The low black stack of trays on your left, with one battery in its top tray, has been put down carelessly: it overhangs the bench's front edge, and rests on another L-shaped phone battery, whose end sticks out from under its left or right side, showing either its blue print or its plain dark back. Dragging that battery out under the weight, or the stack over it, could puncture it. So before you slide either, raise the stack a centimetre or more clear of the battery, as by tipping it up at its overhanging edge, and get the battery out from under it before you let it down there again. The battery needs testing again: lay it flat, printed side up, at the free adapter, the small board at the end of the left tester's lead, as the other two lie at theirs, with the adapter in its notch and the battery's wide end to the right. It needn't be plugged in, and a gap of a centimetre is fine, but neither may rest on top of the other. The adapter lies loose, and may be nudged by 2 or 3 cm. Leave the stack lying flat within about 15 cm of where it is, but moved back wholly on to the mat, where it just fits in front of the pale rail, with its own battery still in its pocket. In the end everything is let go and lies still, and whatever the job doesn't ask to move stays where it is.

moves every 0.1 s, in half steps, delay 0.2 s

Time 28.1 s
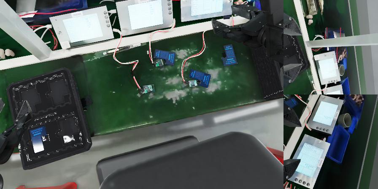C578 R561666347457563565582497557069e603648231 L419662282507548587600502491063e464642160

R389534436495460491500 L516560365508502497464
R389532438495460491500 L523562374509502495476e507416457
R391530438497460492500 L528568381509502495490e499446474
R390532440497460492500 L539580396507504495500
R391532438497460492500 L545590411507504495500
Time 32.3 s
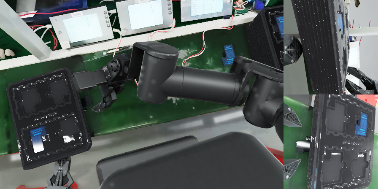C578 R459701290446582479464500593069e573639276 L435721249505517598600500495000e454644164

R494508499500496500500 L504476497
R496508500500496500500 L502474496e478474469
R498510500500496500500 L502460498e472466464
R496510500 L504454498
R496510500498496500500 L504446502
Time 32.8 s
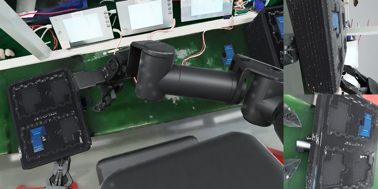C578 R458703290447582478461500592069e571638277 L436717249505518598600499495000e451638157

R494508499e493490511 L501440506
R496508502500496500500 L499440510
R496508503 L499444510
R498510502500496500500 L501456510
R496510500 L501464510
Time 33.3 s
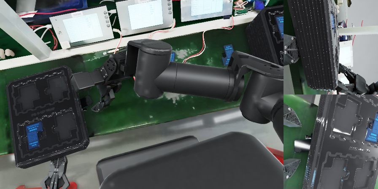C578 R457705290448582475458500591069e570637279 L436706248506519598600499494000e447629149

R498508500 L499476508
L499482508
L499486508
L499486508
L499486508
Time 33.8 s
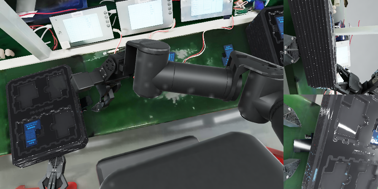C578 R456707290448582474456500590069e569637279 L436703249506519598600499494000e446626146

L499488508
L501490506
L502494504
L500496502
hold
hold
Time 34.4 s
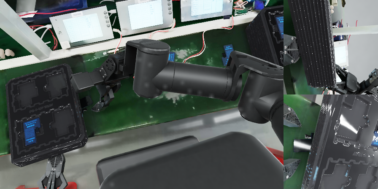C578 R456707290448582475456500590069e569637279 L436701250506517598600499494000e446626146

R494510497500498500481
R491520495500498500481
R489522493500498498485
R491518495500498498495
R491512495
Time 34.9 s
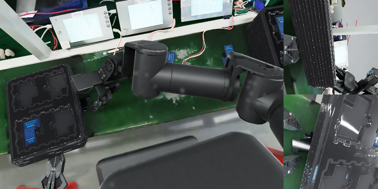C578 R455709290449582474455500589053e567637278 L436701250506517598600499494000e446626146

R494512499
R492512497
R495510495
R497506496500498500494e497492510
R498506498500498500494e499490512
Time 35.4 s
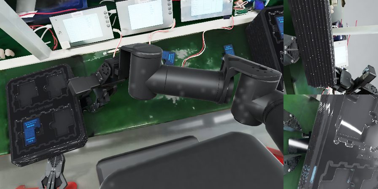C578 R454712289449582474455500589051e565638277 L436701250506517598600499494000e446626146

R502506500500498500488
R504506502500500500490
R506506503500502498488
R506506503500502498491
R506506503502502498480
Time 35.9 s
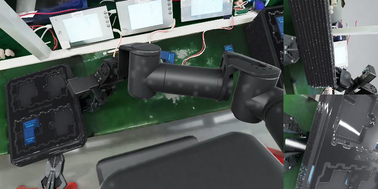C578 R452712288448581473453500589041e564637279 L436701250506517598600500494000e446626146

R508506503502500498483
R508508503500500498487
R508508503500500498488
R508508503500502498488
R508508503
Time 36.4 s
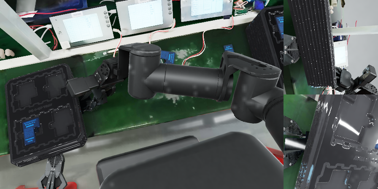C578 R452712288448581473453500588032e565637279 L436701250506517598600500494000e446626146

R508508503
R508508503
R508508503
R508508503
R508508503
R508508503
R508508503
R508508503
R508508503
R508508503
R508508503
R508508503
R514500504
R521492507
R541494513
R552494516
R556490519
R554484517
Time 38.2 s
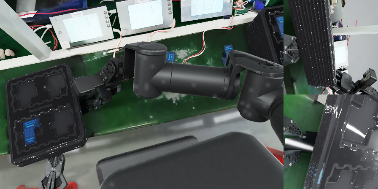C578 R458712290449582474454500589032e569636280 L436701250506517598600499494000e446626146

R535456512491506507490 L500516500
R519432506482514512490 L500532498
R507434505484514512490 L500530500
R509442507480516516490 L500532502
R513444506476520519490 L498540502
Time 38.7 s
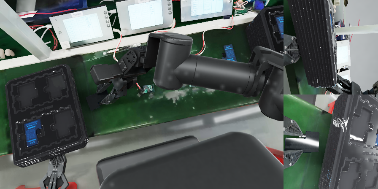C578 R468704293444578471460505591032e582635280 L436705249506518598600499494000e447629149

R519450512474524519490 L498548500
R517454510474522519490 L498548502
R517460510474522519490 L498538502
R519462512476522519490 L496528503
R519466510474522519490 L498522498e494522532
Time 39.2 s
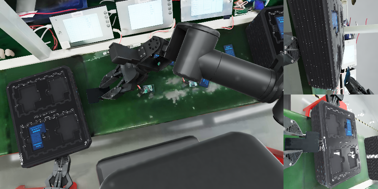C578 R471692294428561467474521594032e591638274 L437716248507518598600499493000e450638157

R519466512474522519490 L499522492e496522532
R519472512476522517490 L509518463
R517476510478520515490 L518516434
R513480506484514512490 L520516434
R511476507484514512490 L493492455494500499500
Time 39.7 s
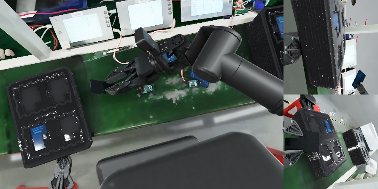C578 R476684297414542471488539591032e598641265 L438718245506514599600501493000e450642163

R513472510480516514490 L469464472
R513478508484514512490 L469462476
R515476510482516514490 L473470493
R517470510476520517490 L467470508
R519470512474522519490e508516447 L470482517
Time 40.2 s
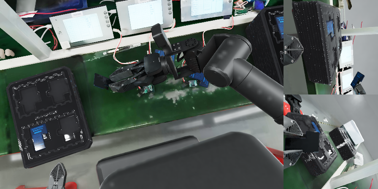C578 R478681299407530477494550586032e602643259 L435712238507515599600501493000e447636156

R519470510476522519490e505516444 L480498516
R517466508474524519490 L481502524
R519468510474524519490 L481502528
R519468510474522519490 L483504528
R521468511476522519490 L483504526
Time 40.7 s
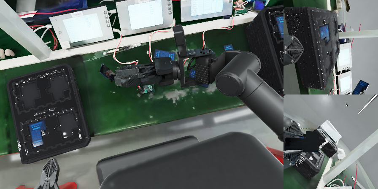C578 R483673302401510492501570571032e604646246 L430708243507516598600500492000e442631152

R521466511476522519490 L480504530
R521468511474522519490 L478502530
R500500500500500500490 L500500500500500500500
R500500500500500500490 L500500500500500500500
R501486508495504505490 L503514492
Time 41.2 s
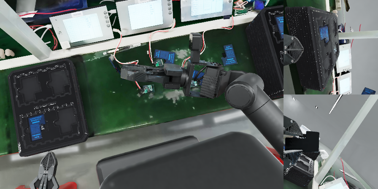C578 R488668304400496509502583555032e604648234 L428707248508515599600500492000e440631153

R504490502498504504490 L498516496
R500492502 L499512494
R500490502 L499512494
R500490502 L498508496
R502490502 L498504496
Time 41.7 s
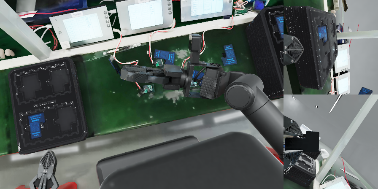C578 R488668304401496510502584554032e604648234 L428707248508515599600500492000e440632153

R502494502 L500502496
hold
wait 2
R505490505491506507490 L489506509498498500500
R513480508482514514490 L479510520496496500500
R515480508478520515490 L479502524
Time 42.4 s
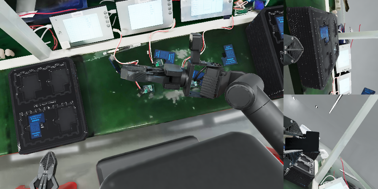C578 R488667304401495511501584554032e604648233 L428708247508517598600500492000e440631153

R517480506476520515490 L485496520
R517480506476518515490 L483496522
R517480508478518515490 L483496526
R515482508480518516490 L481494528
R512484503484516512490 L485492524
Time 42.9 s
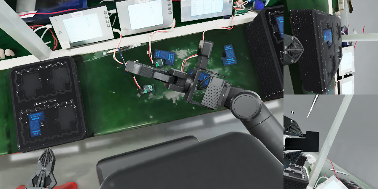C578 R492662307405486526497592538032e603649224 L426710249507519598600499493000e438631154

R510488503487512510490 L485492520
R506492501491506507490 L488492519
R506496503494506503490 L490492517
R506492503491508505490e507494491 L490492517
R506490503491508507490e507494489 L490492517
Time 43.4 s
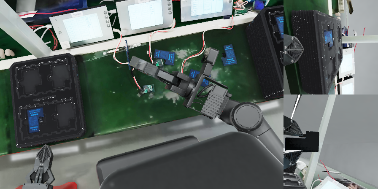C578 R495658308410481539491596527032e600649215 L423710252507519598600499493000e437632155

R502496496491506507490 L488492519
R504494498491506505490 L490492519
R502496498494504503490 L490492515
R500498500 L492492513
Re505500505 L495492511
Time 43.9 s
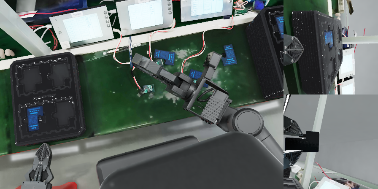C578 R496656309414480547488597520032e600648211 L422710254507519598600499493000e437633156

Re507498507 L495492511
L495492511
L495492511
L495492511
L495492511
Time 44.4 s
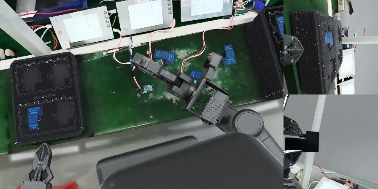C578 R497655309415479548487597520032e601647211 L422710254507519598600499493000e436631155

L495492511
L495492511
L495492511
L495492511
L495492511
L503478492
L511466473500500498500
L534436466494508483500
L552416466489514471500
L567400498489520460540
L574402521483522454540e414384492
L580408556485524454540e415410520
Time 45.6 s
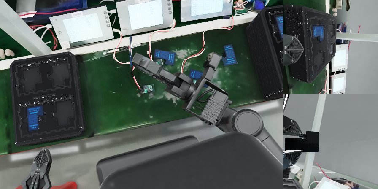C578 R496655309414479548487597520032e601647211 L429696249514522597598484489003e428617148

L582420574487522456540
L580432592489520458533
L579440598489520460522
L576442604489520460510
L574440608491520461500
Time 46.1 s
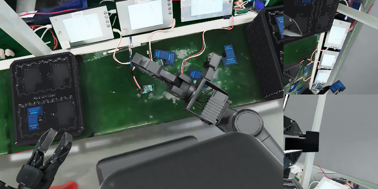C578 R496655309414479548487597520032e601647211 L447678265539524589581445479063e408601156

L574438608493520461500e472542567
L574438608492520463500e488562563
L569436611492518463500
L567436613492516463500
L567438613493516461500
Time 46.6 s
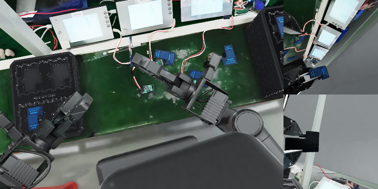C578 R496655309414479548487597520032e601647211 L464667288559518579555419477069e399607172

L567436615495516461500
L555444599496514467500
L545452582495512473500
L530470556496508483500
L520478539499504490500e523526539
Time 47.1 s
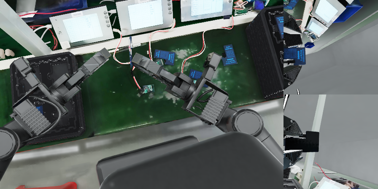C578 R496655309414479548487597520032e601647211 L481654313573502568521404480069e405630193

L508490517e514516516
L501494508
L498498504
hold
hold
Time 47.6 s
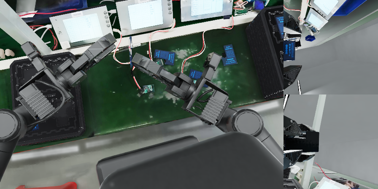C578 R496655309414479548487597520032e601647211 L486650321576497565512402482069e410635202

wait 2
L516500500
L531502498
L537502494
L529504493
L523504495502502500500
L519504496
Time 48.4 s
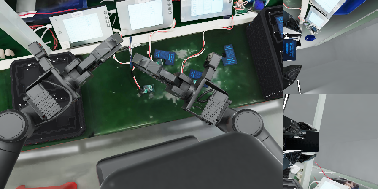C578 R496655309414479548487597520032e601647211 L491651321576497565512402482069e412637202

L516502498
L514502500
L512500497
L510500497500500500492
L508502497500500500492
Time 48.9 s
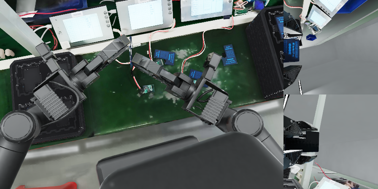C578 R496655309414479548487597520032e601647211 L495651320576496565512403481069e414639202

L504502497500500500487
L500502496500500500491
L500502496500500500489
L498500496502500500493
L498500498502500500481
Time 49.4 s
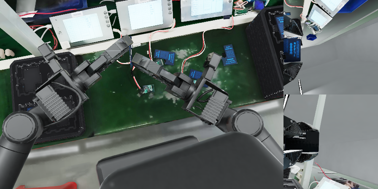C578 R496655309414479548487597520032e601647211 L496651320576496565511403481056e414639202

L498500500500500500484
L500500500500500500486
L500502500500500500487
L500502500500500500487
L498500500
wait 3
R502500500500500500524
R502500500500500500524
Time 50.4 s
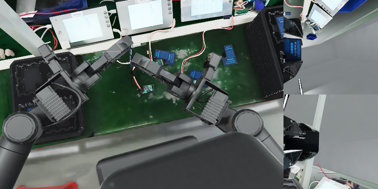C578 R496656309414479548487597519032e601647211 L496651319576496565511403480051e414639202

R500500500500500500520
R500500500500500500507
hold
hold
hold
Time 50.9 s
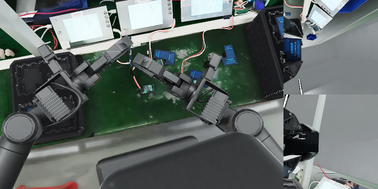C578 R496655309414479548487597519054e602647211 L496652319576496565511403480051e414639202

hold
R522502503
R544502505
R580498508 L502508498505506507490
R604488506 L502516496510512513490
R614472504 L498530496517522524490
R613462499 L499540494524530531490
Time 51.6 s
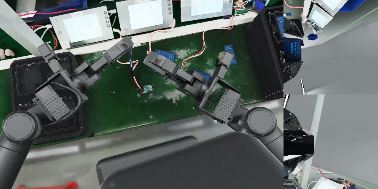C578 R505655310415478547486597519054e606645211 L496652319577496564512403479050e414639202

R593464497 L496542498526532535490
R577472499 L498542496526534535490
R551480498 L498542496528534534490
R532488498e511486491 L498542498526532533490
R514496498e499498494 L500544496526532533490
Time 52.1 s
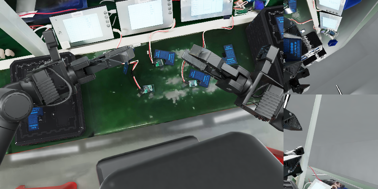C578 R531645311415479548487597520054e623632209 L496662316592508539528418451051e410634216

R506498501 L504544497526534533490
L506546497526534533490
L506544497528534534490
L508548497528534534490
L510550497526534533490e518496538
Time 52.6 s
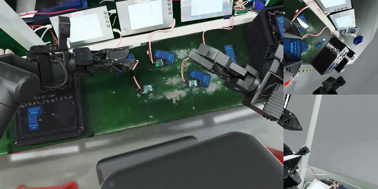C578 R534644310414479547487597520054e624630208 L496674314594530515531442424051e410630229

L510550497526534533490e520498537
L512550497526532531490
L512554497526532533490
L515556496526534533490
L515554496528536534490
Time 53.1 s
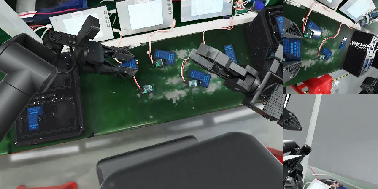C578 R534644310414479547487597520054e624630208 L498688313583556499519471406051e414629238

L513556495526534533490
L513548495521530527490
L510538497517524522490
L504526498512516516490
L504516500509510511490
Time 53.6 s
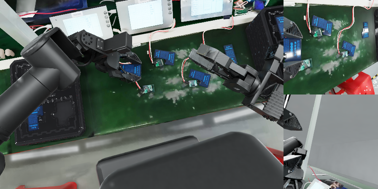C578 R534644310414479547487597520054e624630208 L501700313565576493497494400051e418627245

L502508502505506505490
L504502500
hold
hold
hold
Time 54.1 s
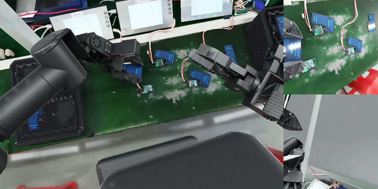C578 R534644310414479547487597520054e624630208 L501704312558581493489500401051e420627248

L521506496502502502490
L543510491500504502490
L566510484
L568514484
L554512484
L548512486
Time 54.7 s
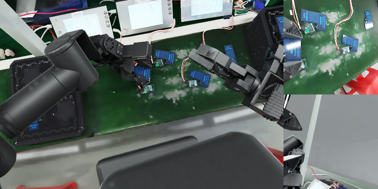C578 R534644310414479547487597520054e624630208 L510706311557582492487500401051e424628250

L539516491
L536516488
L525516491
L515510496
L508512497
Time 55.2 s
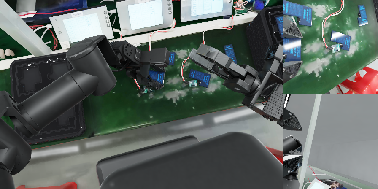C578 R534644310414479547487597520054e624630208 L521709308557582492487500401051e430631251

L506514499
L506516497
L506512497
L498508496
L493506495
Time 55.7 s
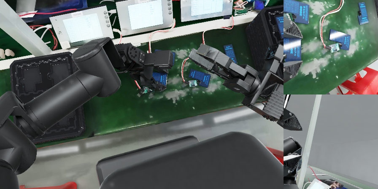C578 R534644310414479547487597520054e624630208 L523711308557582492487499401051e433633251

L489506495
L492504497
L496502498
L498504498
hold
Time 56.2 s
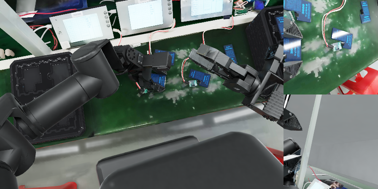C578 R534644310414479547487597520054e624630208 L522712307557582492487499401051e432633251

hold
hold
hold
L498504500500500500514
L500504500500500500509
L500502500500500500512
